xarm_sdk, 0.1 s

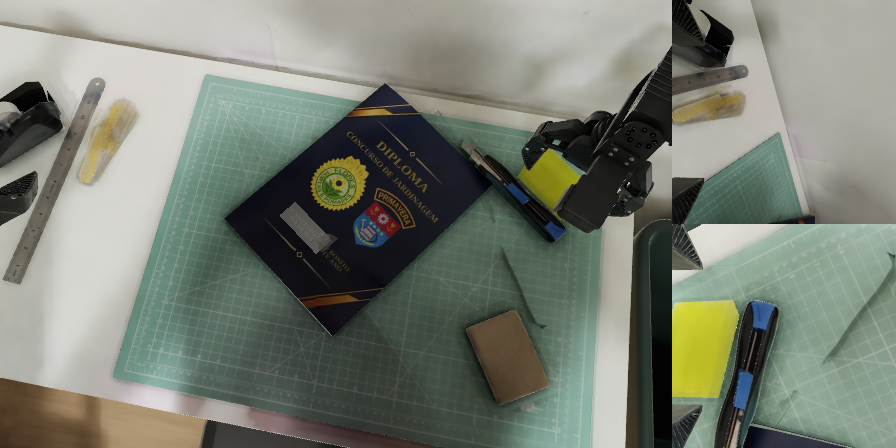R 502 -236 29, 0 1 -100, 42 91 1, 108. L 375 441 154, 75 -31 -58, -38 -92 0, 108. Camera 157 15 783, 30 6 -95, 18 -98 0
right.set_servo_cartesian([501.7, -235.7, 29.2, 179.3, -0.3, 155.2])
right.set_gripper_position(850)
left.set_servo_cartesian([375.2, 441.3, 154.5, -179.6, -54.3, -23.0])
left.set_gripper_position(850)

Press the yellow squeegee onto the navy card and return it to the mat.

right.set_servo_cartesian([507.6, -231.3, 21.8, 179.9, -0.1, 156.1])
